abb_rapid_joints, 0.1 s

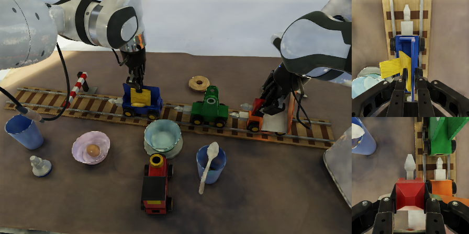R joints -10 -9 28 -129 26 126 -79, 482 -174 184, 3 31 -95, 99 -11 0, 33. L joints -30 19 8 -100 -4 116 -101, 600 197 124, -2 0 -100, 99 -10 -2, 16. Camera 9 2 705, 63 8 -77, 9 -100 -3
T_ROB_R: MoveAbsJ [-10.1,-8.5,27.6,-129.0,26.5,126.0,-79.5], vmax, fine, tool0;
T_ROB_R: g_MoveTo 32.7;
T_ROB_L: MoveAbsJ [-30.4,19.1,8.2,-99.5,-3.8,116.3,-101.3], vmax, fine, tool0;
T_ROB_L: g_MoveTo 15.9;

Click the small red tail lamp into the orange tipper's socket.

T_ROB_R: MoveAbsJ [-11.0,-12.2,24.7,-131.1,27.5,122.7,-84.7], vmax, fine, tool0;
T_ROB_R: g_MoveTo 0.1;
T_ROB_L: MoveAbsJ [-31.2,20.0,7.9,-98.1,-3.9,115.2,-103.3], vmax, fine, tool0;
T_ROB_L: g_MoveTo 0.1;
